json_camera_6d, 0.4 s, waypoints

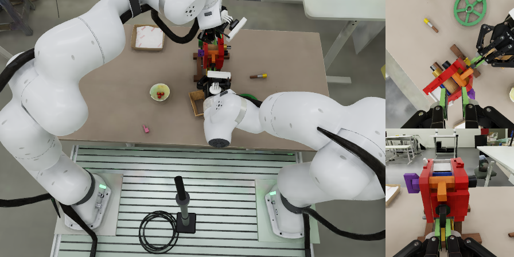R 78 -221 1121, -2 -79 61, 100 1 4, 9. L 82 -315 996, 23 29 93, -58 81 -11, 26. Camera 1076, 1 -38 -92
{"right": {"position": [0.078, -0.221, 1.121], "rotation": [0.035, -0.611, -0.791, 0.999, 0.008, 0.038], "gripper": 0.009}, "left": {"position": [0.082, -0.315, 0.996], "rotation": [0.779, 0.519, -0.352, -0.584, 0.805, -0.105], "gripper": 0.026}}

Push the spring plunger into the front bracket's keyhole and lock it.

{"right": {"position": [0.078, -0.221, 1.121], "rotation": [0.035, -0.611, -0.791, 0.999, 0.008, 0.038], "gripper": 0.003}, "left": {"position": [0.082, -0.315, 0.996], "rotation": [0.779, 0.518, -0.353, -0.583, 0.805, -0.105], "gripper": 0.026}}
